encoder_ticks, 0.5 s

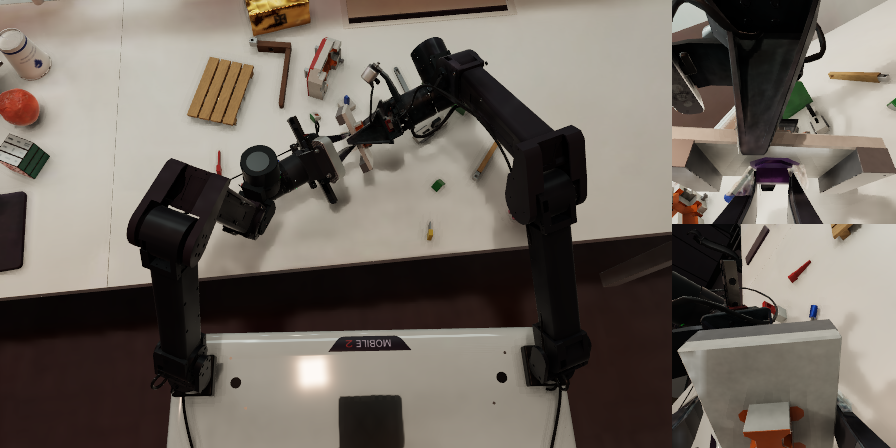R joints 20 137 114 -56 -68 -25, 409 10 111, -25 90 -36, 64 -13 -76, 79. L joints -23 118 43 72 36 37, 401 26 100, 52 -85 -6, -73 -41 -54, 21. Camera -36 55 902, 33 0 -95, -3 -100 -1
2270,3607,3349,1411,1270,1758,79,1789,3390,2536,2871,2454,2470,21

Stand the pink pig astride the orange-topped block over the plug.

2240,3620,3398,1310,1279,1691,80,1789,3389,2536,2872,2454,2470,0
